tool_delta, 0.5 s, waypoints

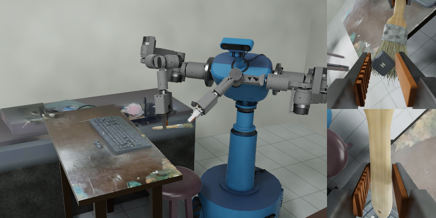R 9 649 1550, 6 98 -21, -30 -18 -94, 19. L 122 608 1525, -71 64 -30, 12 52 84, 22. Base. Camera 784, 0 34 94, 100 0 0

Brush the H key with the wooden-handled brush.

R490503501500500500496 L500501500500500500496 B500500499
